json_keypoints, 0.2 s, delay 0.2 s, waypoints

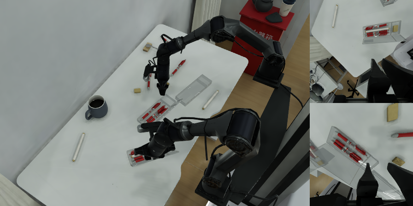R 404 -58 70, -10 15 -98, 42 -89 -18, 53. L 234 338 218, 25 3 -97, -70 -68 -21, 23. Camera -26 742 1232, 30 -50 -82, -86 -51 0
{"right": {"points": [415.7, -76.5, 188.5, 388.9, -25.8, 77.0, 419.4, -90.3, 63.9]}, "left": {"points": [203.3, 334.0, 333.6, 218.7, 323.0, 213.2, 249.0, 352.7, 222.2]}}

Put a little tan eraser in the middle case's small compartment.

{"right": {"points": [419.1, -111.0, 182.5, 410.4, -67.9, 65.0, 419.0, -140.7, 60.6]}, "left": {"points": [203.5, 334.5, 333.2, 218.7, 323.2, 212.7, 249.4, 353.2, 221.8]}}
